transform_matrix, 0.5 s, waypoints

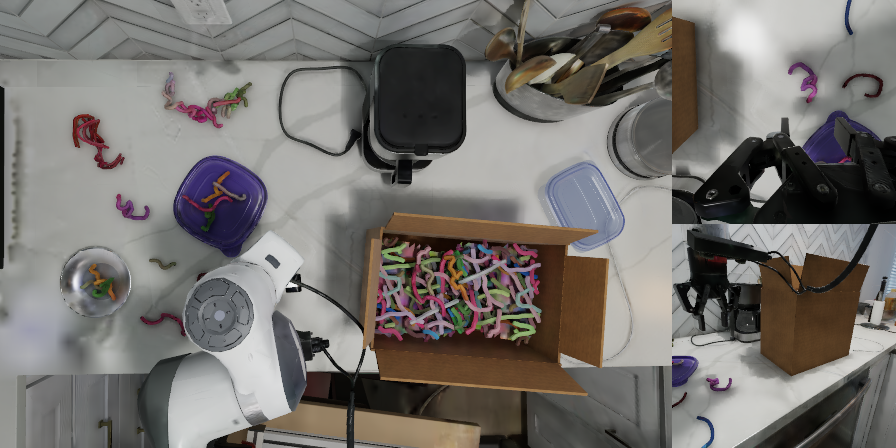R 457 246 159, 1 -1 -100, -21 98 -2, 49. Camera 542 154 967, 3 -2 -100, 15 -99 3
matrix: -0.977 -0.215 0.011 0.457 -0.215 0.977 -0.014 0.246 -0.007 -0.016 -1.000 0.159; gripper: 0.049

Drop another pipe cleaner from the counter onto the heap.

matrix: -0.987 -0.159 0.004 0.445 -0.159 0.987 -0.005 0.260 -0.003 -0.005 -1.000 0.015; gripper: 0.050
